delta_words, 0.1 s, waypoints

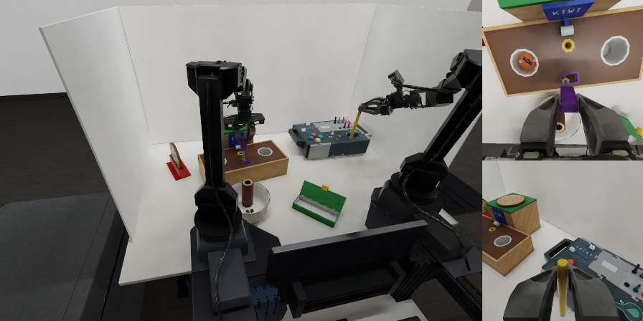R 476 377 867, -73 40 56, 61 0 79, 11. L 10 465 763, -1 100 7, 98 -1 22, 23. Camera 664, 0 59 81, 100 0 0

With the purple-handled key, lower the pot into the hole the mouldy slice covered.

R right 0 tipaway 0 close 11 L right 9 up 3 tipaway 1 ccw 5 close 23
